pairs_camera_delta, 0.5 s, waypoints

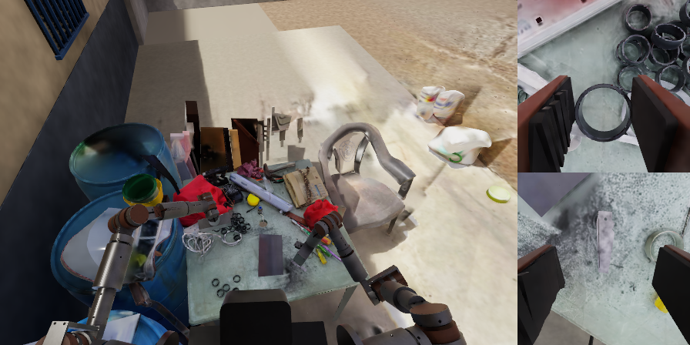R 196 377 1219, -12 60 79, 62 -58 53, 55. L -211 271 1342, -9 36 93, 97 -19 17, 32. Camera 1256, -2 -68 -73

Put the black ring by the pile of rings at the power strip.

R: position x=-2 y=+37 z=+40 rotation rx=-5.2 ry=+6.1 rz=-3.9 grip=-12 | L: position x=-15 y=-1 z=+33 rotation rx=+0.1 ry=+0.5 rz=-0.3 grip=-10
